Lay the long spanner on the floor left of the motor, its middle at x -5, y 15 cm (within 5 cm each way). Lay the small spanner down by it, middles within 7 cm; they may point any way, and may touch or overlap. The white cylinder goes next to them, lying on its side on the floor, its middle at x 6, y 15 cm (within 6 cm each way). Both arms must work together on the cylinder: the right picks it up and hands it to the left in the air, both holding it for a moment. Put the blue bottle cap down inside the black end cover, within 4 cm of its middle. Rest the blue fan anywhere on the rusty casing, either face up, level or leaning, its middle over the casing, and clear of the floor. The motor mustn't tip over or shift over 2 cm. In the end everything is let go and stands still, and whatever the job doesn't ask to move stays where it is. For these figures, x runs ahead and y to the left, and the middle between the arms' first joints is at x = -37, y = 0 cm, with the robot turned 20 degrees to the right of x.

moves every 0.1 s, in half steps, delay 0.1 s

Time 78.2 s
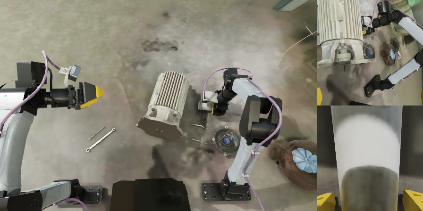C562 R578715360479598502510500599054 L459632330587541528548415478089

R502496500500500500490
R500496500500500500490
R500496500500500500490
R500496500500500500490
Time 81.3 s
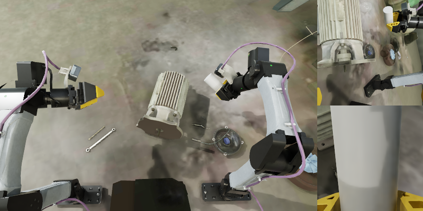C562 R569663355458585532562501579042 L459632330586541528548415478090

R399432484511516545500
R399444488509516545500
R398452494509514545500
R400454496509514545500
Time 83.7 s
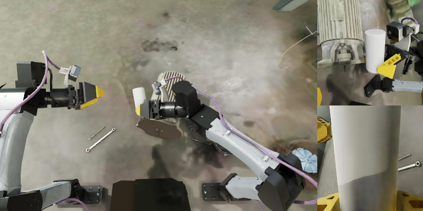C562 R486651325408534517538584538042 L459632330587541528548415478090

R415438487497496542500
R426436493500498540500
R436430498504500540500
R444428503510500537500 L520508507
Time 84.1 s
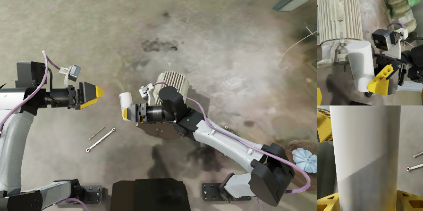C562 R476652321405529510530591530042 L459632330587541528548415478090

R450428501516502531500 L537516512
R462428506518502527500 L535518512
R471424510522504527500 L531514516
R479426515522504527500 L525506520506494500500
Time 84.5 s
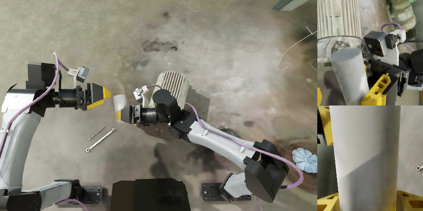C562 R471652319404526509527593526042 L464636331587542525547414479090

R481432513522502525500 L527504516508496500500
R481434511523502523500 L521502513508496500500
R481434511523502523500 L515498511508494500500
R483436509521502523500 L513496511508494500500
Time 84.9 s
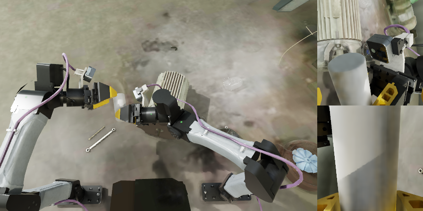C562 R471650320404524510526593527042 L468638332588542525547414480090

R488444507519500521500 L515498509508496502500
R492456505515500517500 L510494507508496502500
R494466506511500513500 L510496507508496502500
R496476504507500510500 L510500507508496500500
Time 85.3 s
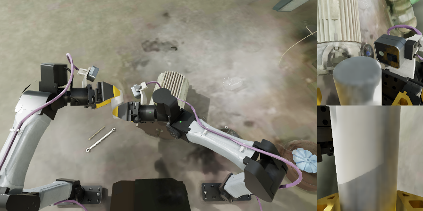C562 R469646321402518512521593532042 L470638333587542525547414480090

R498484502506500506500 L512502507508496500500
R500492500 L508498506506496500500
L504492504508496500500
L502490504508496500500
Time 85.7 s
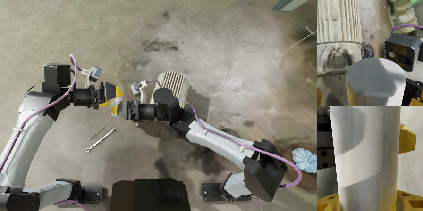C562 R468643321402514512517592535042 L472640334587542525547414480090

L500490502508496502500
L500492502508496502500
L500492502508498502500
L500490500508498500500
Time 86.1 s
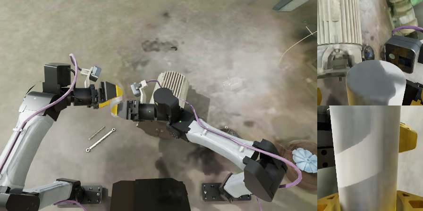C562 R468643321402514512517592535042 L472639334587542527547414480090

L500494500
hold
hold
hold
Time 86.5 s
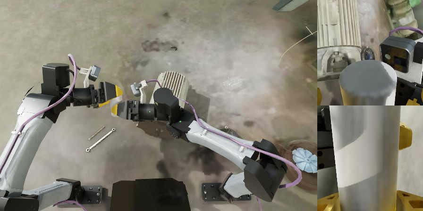C562 R468643321402514512517592535042 L472638334587541529548415477090

hold
hold
L500502500498500500495
L500502500498500500495
L500502500498500500490
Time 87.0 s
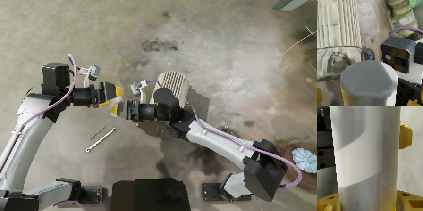C562 R468643321402514512517592535042 L472638334587541529548415477086

L500502500498500500490
L500500500498500500490
L500502500498500500490
L500502500500500500490
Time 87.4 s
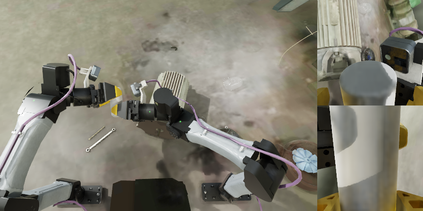C562 R468643321402514512517592535042 L472638334587541529548415478073

L500500500500500500490
L500502500500500500490
L500502500500500500490
L500502500500500500490
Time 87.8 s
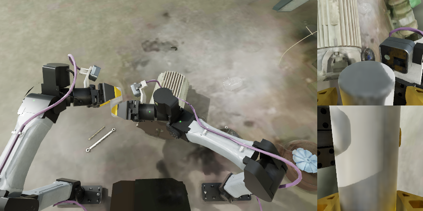C562 R468643321402514512518592534042 L472638334587541529548415478058

L500500500500500500490
L500500500500500500490
L500500500500500500490
L502496498500502500490
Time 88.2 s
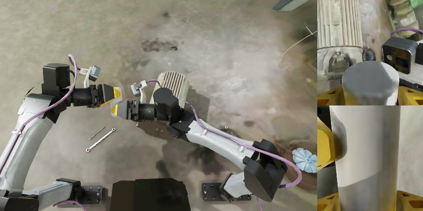C562 R468643321402514512518592534042 L471639335586542529549415479043

L502494498500502498490
L502494498500502498495
L502494498500502498495
L502494498500502498495
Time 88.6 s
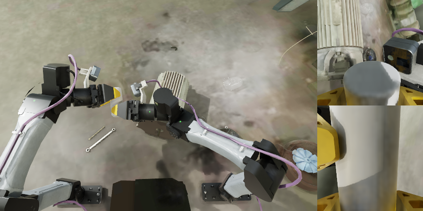C562 R468643321402514512518592534042 L471639335586542529549415479042

L502494498500502498505
L502494498
L502494498
L502494498
L502494498
L502494498
L502494498
L502494498
L502496498
L502496498
L502496498
L502496498
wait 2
R500502502500500500529
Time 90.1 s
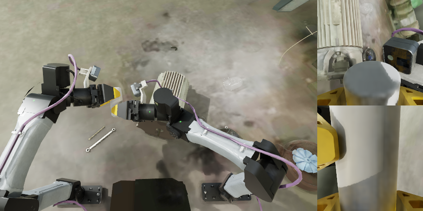C562 R469643321402514512518592535042 L472639334586542529548415479042

R500502502500500500529
R500502502500500500517
L496506506
L496508508502496506500
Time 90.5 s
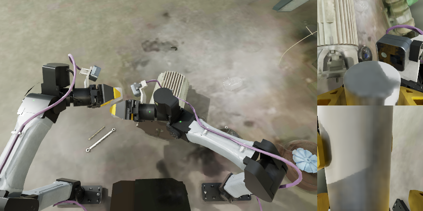C562 R469643321402514512517592535069 L472637333588539527545414477042

L496508508502496506500
L496508508502496504500
L494508508500496504500
R528494498 L468508502500498506500
R556484495 L442508498500498508500
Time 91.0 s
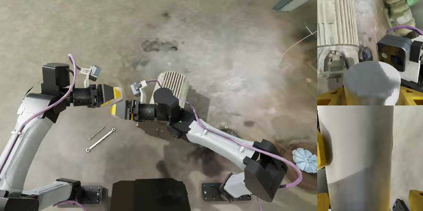C562 R469643321402514512517592535069 L472638334588540527546414477042

R565482492 L438504494500500508500
R579478493498500494500 L444520493499508514500
R583490489497500486500 L461538490497518520500
R589508487493502480500 L462552492495520524500
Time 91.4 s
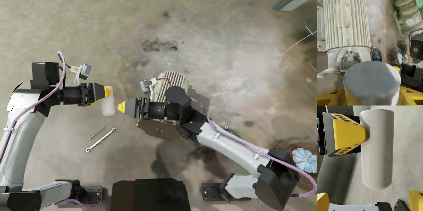C562 R478636321402511515516591538069 L463639336584546530553419477042

R595522488492504469500 L460564496494520530500
R595530490490506461500 L458568495494520534500
R589536491489506457500 L462564498496518534500
R591530494491508457500 L460568500496518534500
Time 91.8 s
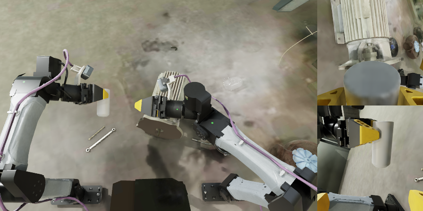C562 R492634322404521521527589537069 L458647338579558522562427472042

R595524492493508457500 L460570500494516536500
R593524492492508459500 L460568502494516536500
R597524492492510459500 L458568503494514536500
R599526492493510457500 L458570503494516538500
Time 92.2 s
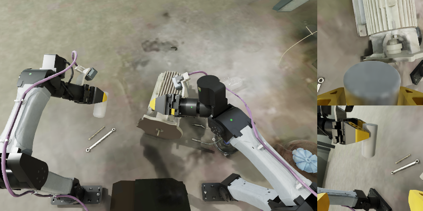C562 R505635323411537527544582535069 L454657341569571516571439466042

R597526492493512457500 L460568502492514536500
R599524490493512457500 L460568502492516536500
R603526488493512457500 L458570501492516538500
R601526488492512459500 L460566502492516536500
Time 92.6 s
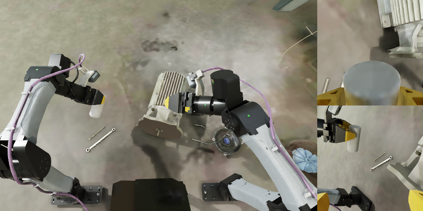C562 R520636325422553534562572531069 L447668345555583512579453460042

R603524488491512457500 L462568502492516538500
R603522486491512457500 L462568504492516540500
R597522488490512459500 L464566506494516538500
R597532490488512459500 L461568508496516538500
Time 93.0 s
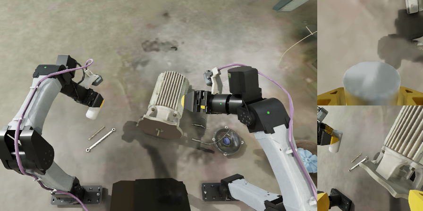C562 R533634326434562541574561528069 L443676346542591506582465456042

R599536490485512457500 L457568511496516540500
R597534492484512459500 L459568510496516538500
R597530492484512459500 L459576508494516540500
R599530490484514459500 L460578506493516542500
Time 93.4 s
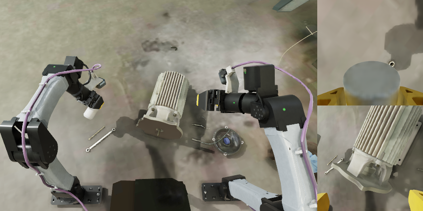C562 R548635328449572547586546522069 L439685349527596504584479449042

R595528490486512461500 L460578502494516540500
R597526488486514461500 L460586496490514537500
R599526490486514461500 L460592494490510533500
R595524490486514463500 L462592492490508529500
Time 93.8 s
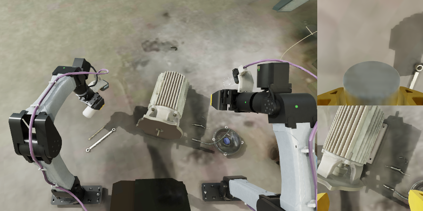C562 R562636329467579551594530515069 L435694353511599505582493443042

R595522492486512465500 L469584488491506521500
R587522491484512467500 L475572486491504515500
R579520491486510471500 L479562485491502511500
R559518488485508477500 L481552481491502509500
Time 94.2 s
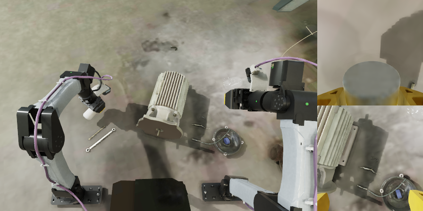C562 R577637331486583553599512507069 L432704355504600504580499440042

R549518485485506481500 L483550477490500507500
R543516487485506483500 L484548475490500507500
R541516488487506485500 L484546473488500507500
R531516488487506489500 L484542471488500507500
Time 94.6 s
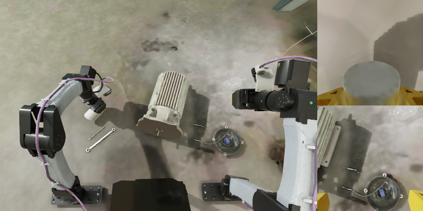C562 R582637331493584553600505505069 L432707356504600505580500440042

R527514488487506491500 L484538471488500507500
R525514489486506493500 L484536469488498507500
R529514490488506493500 L484538469486498507500
R525514489488506495500 L484538467486498507500
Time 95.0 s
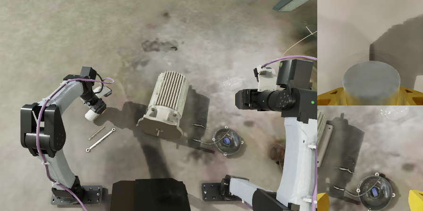C562 R585637331498585553600500503069 L432709356504600505580500440042

R519514489488506497500 L484540467486498507500
R511514491488504497500 L484540467486498507500
R509514491488504499500 L484538467486498507500
R509514491488504499500 L484534465486498507500
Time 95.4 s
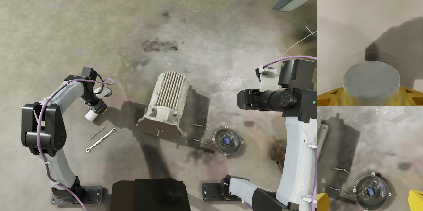C562 R587637331500585553600498503069 L432710356504600505580500440042

R507514490488504499500 L484530465486498507500
R507512490490502499500 L484528465486498507500
R505508488492502502500 L484528465486498507500
R503504490 L484528465486498507500
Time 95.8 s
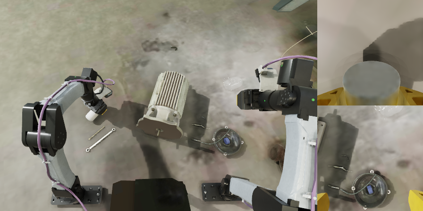C562 R588639330501587550600498502069 L432711356504600505580500440042

R500502494 L486524469488498507500
L489514479492500505500
L493504488
L496500494
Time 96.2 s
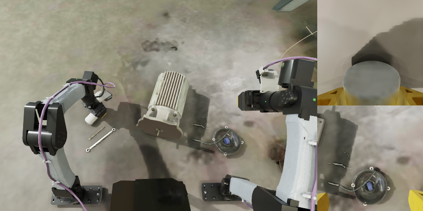C562 R588639329501587548600498501069 L431715353501600501580500440042

L498500494
L500500494
L500500494
L500500494
L500498494
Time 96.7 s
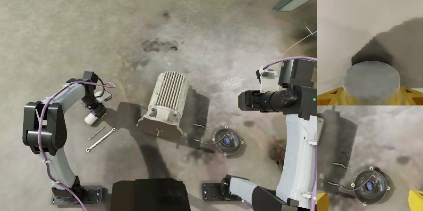C562 R588639329501588548600498501069 L431715352500600501580500440042

hold
hold
hold
hold
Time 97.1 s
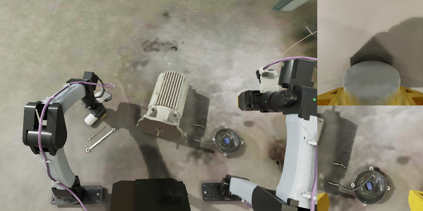C562 R588639329501588548600498501069 L431715352500600500580500440042

L500498502500500498524
L500498502500500498524
L502498502500500498515
L502498504
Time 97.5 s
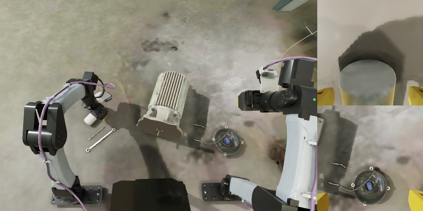C562 R588639329501588548600498501069 L431715351500600499580499440065

L500498504
L500498504
L500498504
L502498504
L502476504
L500454504
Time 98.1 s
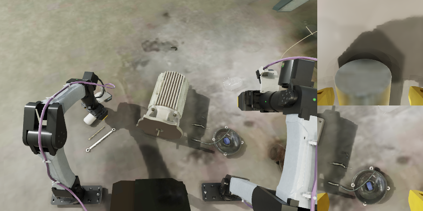C562 R588639329501588548600498501069 L431715351500600499580499440065

L502424502506500498500
L502400500510500497500
L503378478519500489500
L504358462527498482500
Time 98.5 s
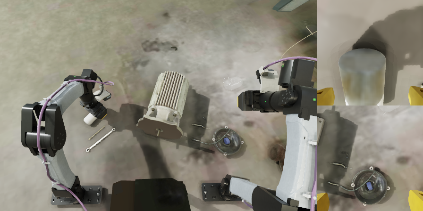C562 R588639329501588548600498501069 L430708350500600498580499439065

L505368448531498478500
L508394436525500478500
L511434445515502481500
L513458459511502485500
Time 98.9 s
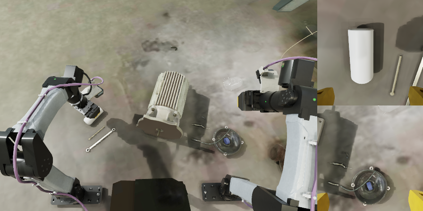C562 R588639329501588548600498501069 L430687343509599515580502440065

L512472471509502487500
L510472475509500489500
L509476485509500491500
L506480492508500493500
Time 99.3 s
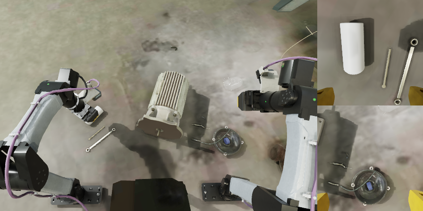C562 R588639329501588548600498501069 L431684339512598516580500440065

L506488494506500492500
L506490496504500492500
L506490496504500494500
L506488498506500494500
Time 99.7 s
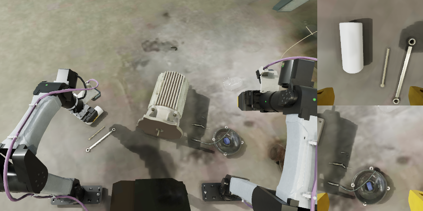C562 R588639329501587548600498501069 L431684339513598517580500440065

L504490498506500496500
L504492500504500496500
L502496504
L500500504
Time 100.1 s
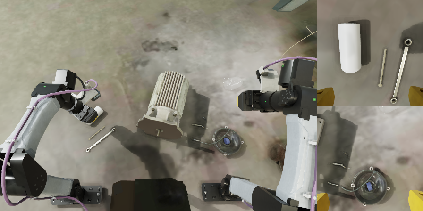C562 R588639329501587549600498501069 L432682338515597518580499440065

L500500504
hold
hold
hold
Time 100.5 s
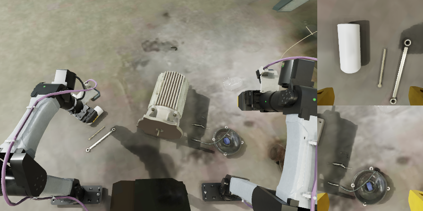C562 R588639329501587549600498501069 L432682338515597518580499440065

hold
hold
hold
hold
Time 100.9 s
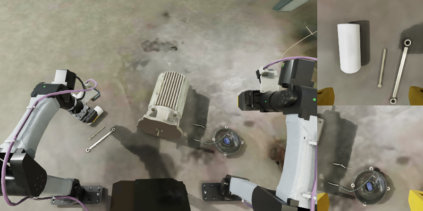C562 R588639329501587549600498501069 L432682338515597518580499440065

hold
hold
hold
hold
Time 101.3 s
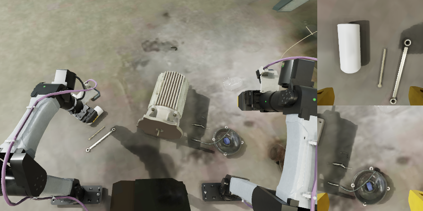C562 R588639329501587549600498501069 L432682338515597518580499440065

hold
hold
hold
hold
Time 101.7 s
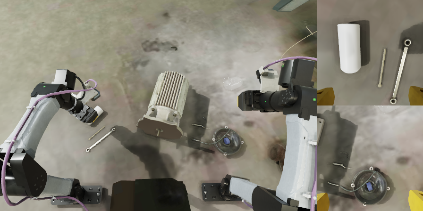C562 R588639329501587549600498501069 L432682338515597518580499440065

done
